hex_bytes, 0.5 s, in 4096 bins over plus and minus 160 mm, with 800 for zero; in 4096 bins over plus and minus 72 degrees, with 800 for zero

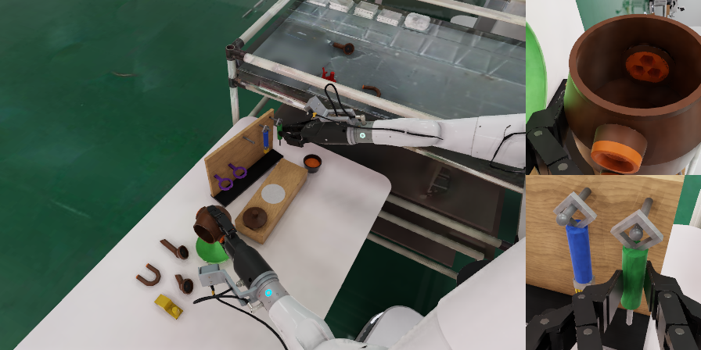R 58 788 775, -82 40 40, 44 0 90, 15. L -130 796 464, -56 21 80, -8 -98 20, 86. Camera 928, 0 79 61, 100 0 0

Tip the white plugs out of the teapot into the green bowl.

8178378AF800800800FF57FE7FF8018078015C829C
